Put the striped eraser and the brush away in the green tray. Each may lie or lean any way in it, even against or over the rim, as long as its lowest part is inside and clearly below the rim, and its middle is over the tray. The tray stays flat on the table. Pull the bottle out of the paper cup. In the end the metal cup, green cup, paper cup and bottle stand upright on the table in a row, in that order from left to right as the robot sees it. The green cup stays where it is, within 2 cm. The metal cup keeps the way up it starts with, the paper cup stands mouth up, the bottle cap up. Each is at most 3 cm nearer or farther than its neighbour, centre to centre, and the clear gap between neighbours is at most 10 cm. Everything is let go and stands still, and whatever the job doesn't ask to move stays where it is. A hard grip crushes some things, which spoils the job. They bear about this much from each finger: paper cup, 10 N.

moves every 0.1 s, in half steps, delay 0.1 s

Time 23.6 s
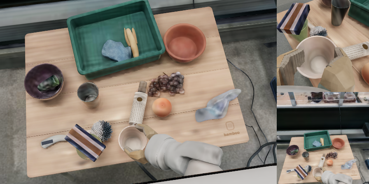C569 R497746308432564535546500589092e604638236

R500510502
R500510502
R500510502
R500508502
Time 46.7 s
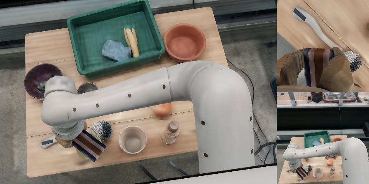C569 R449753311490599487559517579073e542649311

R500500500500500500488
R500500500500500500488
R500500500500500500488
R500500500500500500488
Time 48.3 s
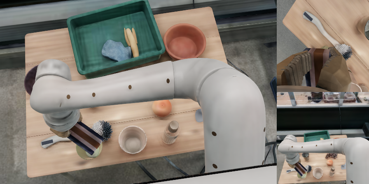C569 R450731317490599486556517581053e544639305

R508440589504492498500
R506442589504492498500
R504442587504490498500
R504442587502490498500e470466495
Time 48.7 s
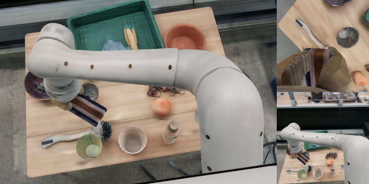C569 R452721333492599488551514585053e542634304

R504442587502490500500e464460495
R506438591506492499500
R506440587504492498500
R502442587504490500500
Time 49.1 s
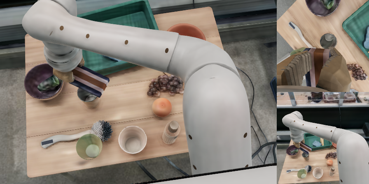C569 R454708353493599490544512589053e535629304

R502444587504490500500e451484508
R504446587502490498500e441474507
R504440589504490496500
R497462552504496498500
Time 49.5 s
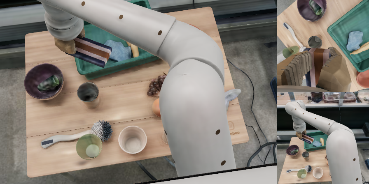C569 R456697371495599490537511592053e527627306

R495486516
R496498500
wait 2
R497526514502496500500e495512510
R493594552504488500500e485544533
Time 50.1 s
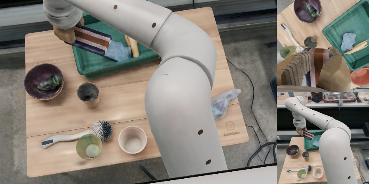C569 R455696374495600493536509593053e522630308

R496684590506476499500e473588560
R508750607509468495500e469622574
R522768594507466493500e472634570
R530740567505470492500e479622556
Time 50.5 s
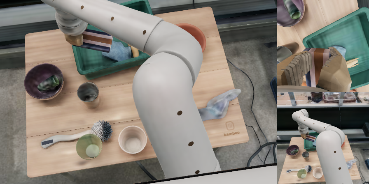C569 R454732391496600498517502598053e519642316

R527662539503480494500e489584533
R517572514500492496500e497538514
R507516507
R504500504
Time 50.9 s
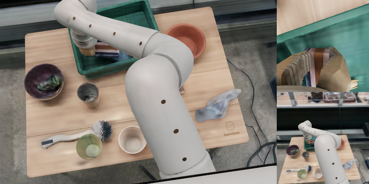C569 R457759398500600500505500600053e516657323

hold
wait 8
R500506500
R500512500
R500514500
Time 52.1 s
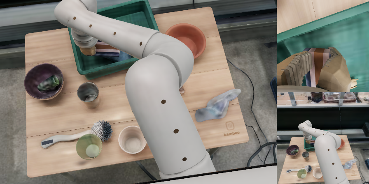C569 R458759398500600500505500600052e516658323

R500514500
R500512500
R500512498
R500510498
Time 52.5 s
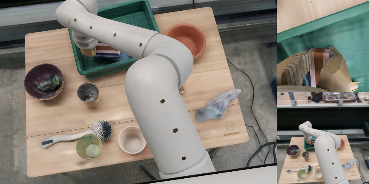C569 R458762398500600500505500600052e516659324

R500510498
R500510498
R500512498
R500512498
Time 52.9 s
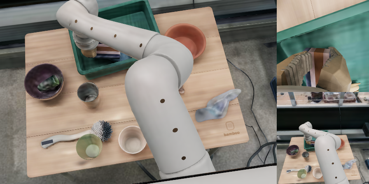C569 R458764398500600500505500600052e516660324

R498512498
R498512498
R498512498
R498508500
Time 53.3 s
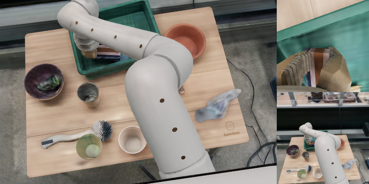C569 R458765398500600500505500600052e516661324

R500504498
R498502500
hold
Re496490498
R498500498500502500528
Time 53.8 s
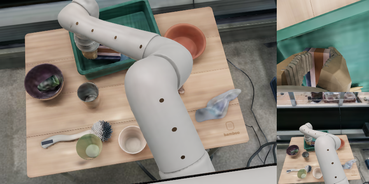C569 R459767399500600500506500600052e516661324

R496498498502500500528e504502500
R494498499502500502519e506504501
hold
R504502500
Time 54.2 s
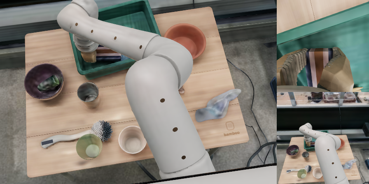C569 R458766398500600500506500600079e516661324

hold
hold
R500464500
R500428500
R500400502500500500491
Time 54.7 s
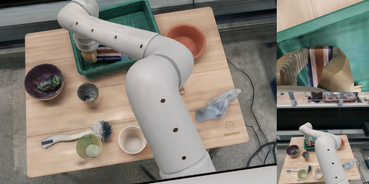C569 R458763398500600500506500600079e516659324

R500396502500500500491
R488414473498498496494
R481436442497496492500
R475446423493494489500e482436474
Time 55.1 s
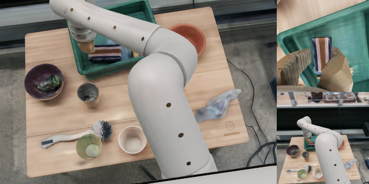C569 R458744393503600499506501600071e516648320

R475446425493492489500e478434472
R478444430495492490500
R477444426495494490500
R484464454497496494500
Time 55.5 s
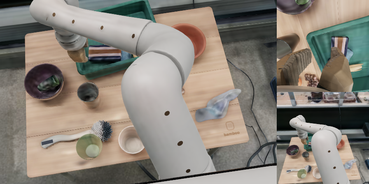C569 R454734378511599494502506600071e514638315

R489486485e489482491
Re492490495
hold
hold
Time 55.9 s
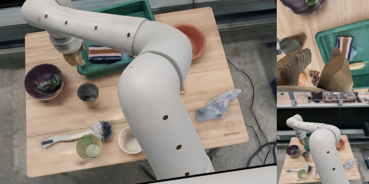C569 R453732376512599493501507600071e512635314

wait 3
R491510483e496500500
R469536439496500496500e488504501
R446566383491498491500e474512504
R433586335487494489500e461516505
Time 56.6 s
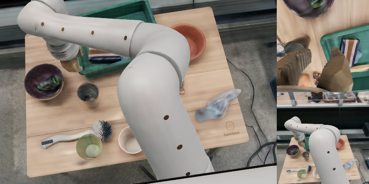C569 R448739364514599491502509600071e510636314

R435592305489492487500e455518504
R450582297491490487500e456518502
R467564310493488489500e458516500
R483546350497490492500e466514499
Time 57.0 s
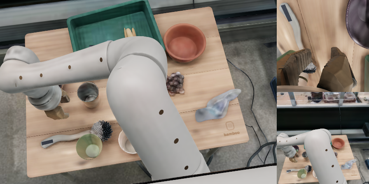C569 R438755326523596486498515599071e503639314

R495528405499492494500e478510500
R500512460e490506501
R501504492
hold
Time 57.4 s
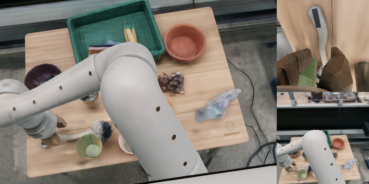C569 R437758314526596486495515599071e499640314

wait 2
R500514498
R500524496
R501530492
R501530492
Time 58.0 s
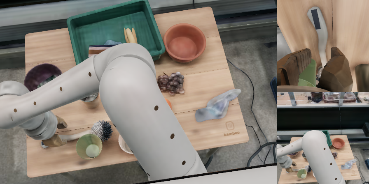C569 R437761313526596486495515599071e498641314

R500520496e484494497
R502520496e484492497
R500522496
R501528494
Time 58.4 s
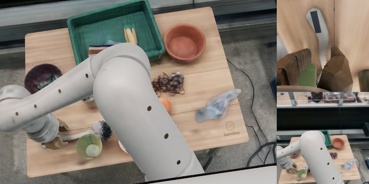C569 R437766312526596486495515599071e495642315

R501532492
R503520494
R502512498
R500512500
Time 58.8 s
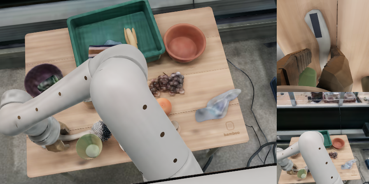C569 R437770311526595486495515599071e494644315

R500510500500502500460
R500504500500502500460
R502502504500500500460
R502502504500500500461
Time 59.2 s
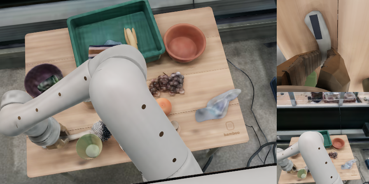C569 R437771311526595486496516599027e494645316

R502502502500500500473
R500500500500500500479
R500500500500500500479
R500500502500500500479
R516470522
R532440541
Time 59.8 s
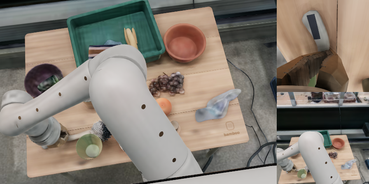C569 R437771312527595486495516599022e495644315

R535412557502500502490
R529400559
R525394558500500504490e545434468
R525394558500498504490e537434465
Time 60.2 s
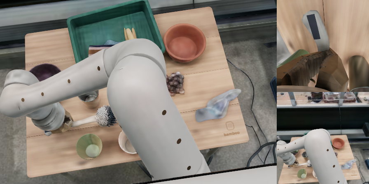C569 R444752323525596485493517598022e505634311

R522394562
R521396556502498502490
R523396556502498504490
R525396556e523450466
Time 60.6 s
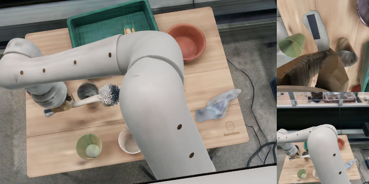C569 R448735333525596486491516598022e511626306

R525396556500498504490e513450465
R521394558
R511434533
R501476510
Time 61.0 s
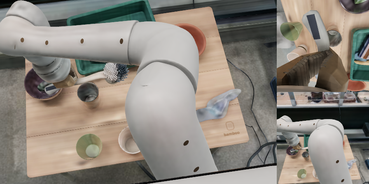C569 R453714345522597487490516598022e514618301

R498496496
R498498496
R498498496
R498498496
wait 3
R501506512500498502490e500504504
R504526543497496506490e496522520
R512554587495496510490e490546539
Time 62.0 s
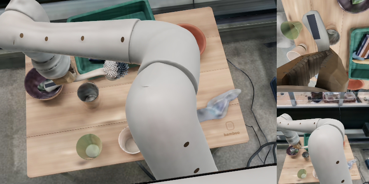C569 R452715347521597486486517598022e514621303

R531584625493496509490e489568555
R551602647495496510490e490586563
R570612655499494508490e494594564
R587612648501492506490e501596558
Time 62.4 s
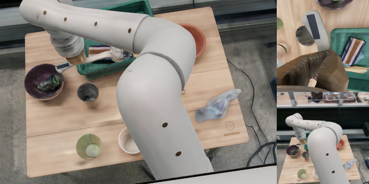C569 R459732374514598484478519596022e512634313

R591602631504492502490e504590549
R581582602504494500490e505574537
R555554561e504548522
R528526525e505522510
